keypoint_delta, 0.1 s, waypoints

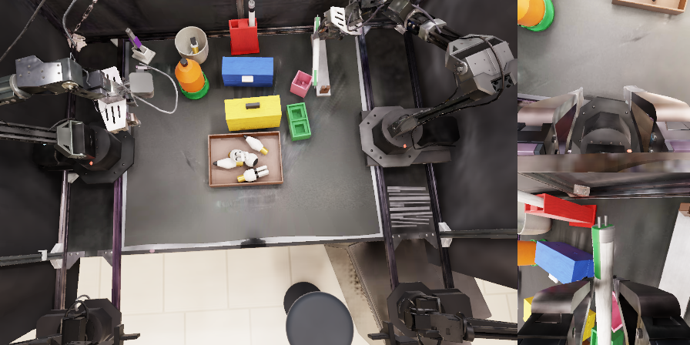R 179 861 589, -66 74 11, 74 63 21, 17. L -320 766 303, 14 99 3, 21 0 -98, 42. Camera 1020, 0 98 19, 100 0 0

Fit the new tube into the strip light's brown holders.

R526536536504503482477483472 L500500500501500495499500504
